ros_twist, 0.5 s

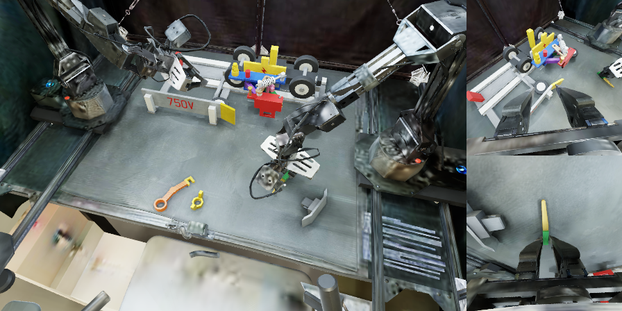R -96 -194 17, 11 -5 -99, 44 90 0, 12. L 50 96 181, 58 -59 -57, -71 -71 0, 45. Camera -563 -161 708, 57 15 -81, 25 -97 -1

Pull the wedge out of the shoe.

right_twist: {linear: {x: -0.010, y: 0.007, z: 0.005}, angular: {x: 0.02, y: 0.02, z: 0.03}}
right_gripper: {position: 0.038}
left_twist: {linear: {x: 0.000, y: 0.000, z: 0.000}, angular: {x: 0.00, y: 0.00, z: 0.00}}
left_gripper: {position: 0.045}
